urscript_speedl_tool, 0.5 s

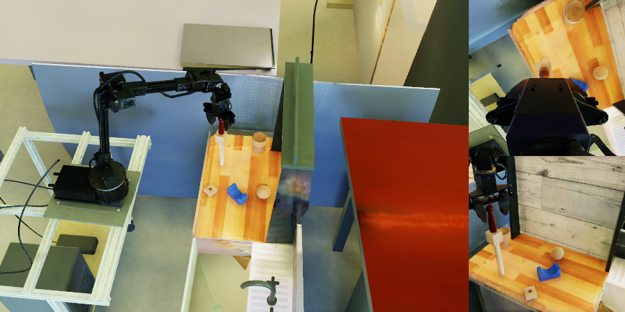R -39 1015 936, 5 100 4, 86 -2 -51, 44. Camera 1310, 0 78 63, 100 0 0

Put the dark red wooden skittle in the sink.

speedl(in_tool([0.018, -0.001, 0.000, 0.01, 0.00, 0.01]), a=5)
rq_move(59)
